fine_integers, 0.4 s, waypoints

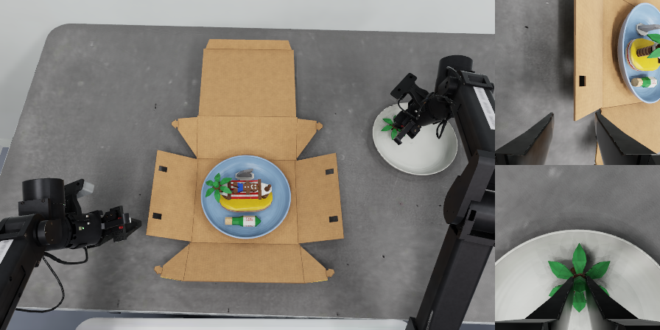R 516 -366 35, 30 23 -92, 73 -68 7, 10. L 247 227 80, 33 -56 -76, -1 -81 59, 35. Camera -1 -2 848, 45 0 -89, 0 -100 0
51600,-36561,3454,-27414,-12098,-5793,998,24653,22673,7993,24849,1238,4196,3489

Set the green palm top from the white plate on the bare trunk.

51588,-36570,3567,-27360,-12048,-5760,0,24706,22676,8053,24847,1210,4225,3576
